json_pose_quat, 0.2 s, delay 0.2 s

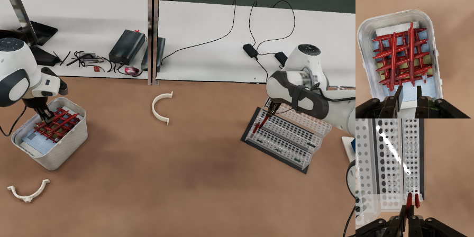R 639 -490 213, 0 -1 -100, -85 53 -1, 8. L 567 381 238, 0 2 -100, -68 -73 -2, 25. Camera -10 -6 1097, 57 -9 -82, -3 -100 9
{"right": {"position": [0.639, -0.490, 0.213], "rotation": [0.003, 0.487, -0.873, 0.007], "gripper": 0.008}, "left": {"position": [0.567, 0.381, 0.238], "rotation": [0.011, -0.930, 0.367, 0.003], "gripper": 0.025}}

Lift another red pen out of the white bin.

{"right": {"position": [0.643, -0.482, 0.207], "rotation": [0.011, 0.490, -0.872, 0.003], "gripper": 0.000}, "left": {"position": [0.605, 0.348, 0.196], "rotation": [0.003, -0.929, 0.369, 0.001]}}
